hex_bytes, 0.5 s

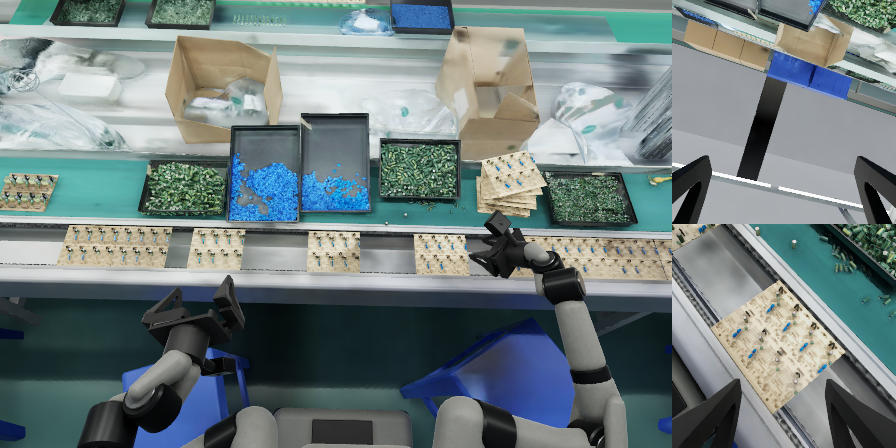R 358 956 439, -53 72 44, 64 1 77, 54. L -203 683 240, -1 37 93, -95 30 -13, 90. Camera 1064, 1 88 47, 100 -2 0

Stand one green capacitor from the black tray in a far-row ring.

A588F5A205678DA9FAC9180080080080080080001F
